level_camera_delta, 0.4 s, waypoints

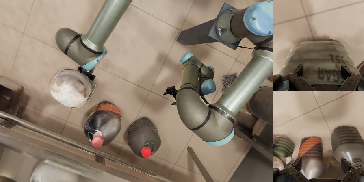R 261 1073 -306, -54 72 -43, 63 0 -78, 88. L -353 1386 -190, -35 83 -43, 77 0 -63, 87. Camera 1531, 4 97 -22, 100 -5 0

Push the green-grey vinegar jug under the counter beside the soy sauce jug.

R500500500500500500501 L482487483497498502499
